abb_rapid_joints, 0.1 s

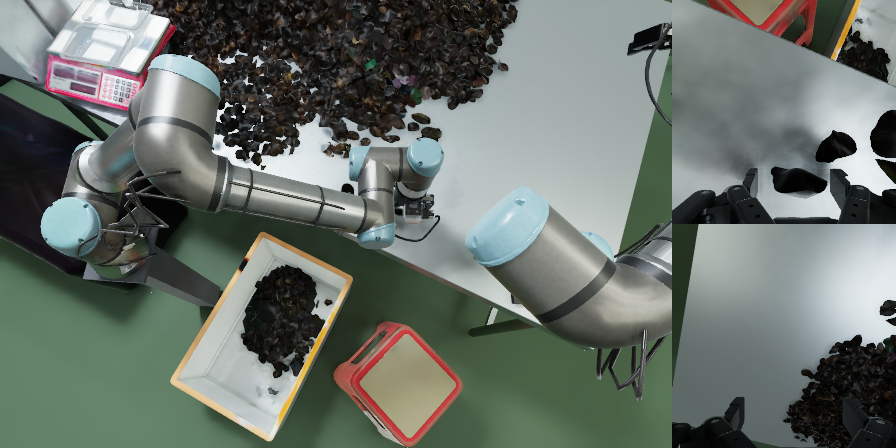R joints 45 -126 111 -95 -70 -42, 375 -616 422, 47 2 -88, -2 100 1, 88. L joints 3 -43 71 -118 -90 -87, 167 -193 15, -1 0 -100, 0 100 0, 69. Camera -234 -26 1009, 33 1 -94, 7 -100 1
T_ROB_R: MoveAbsJ [44.5,-126.4,110.9,-94.7,-69.8,-42.5], vmax, fine, tool0;
T_ROB_R: g_MoveTo 87.6;
T_ROB_L: MoveAbsJ [2.8,-43.2,71.5,-118.3,-90.3,-87.2], vmax, fine, tool0;
T_ROB_L: g_MoveTo 68.7;

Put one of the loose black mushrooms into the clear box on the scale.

T_ROB_L: MoveAbsJ [2.5,-43.9,72.3,-118.4,-90.3,-87.5], vmax, fine, tool0;
T_ROB_L: g_MoveTo 41.1;
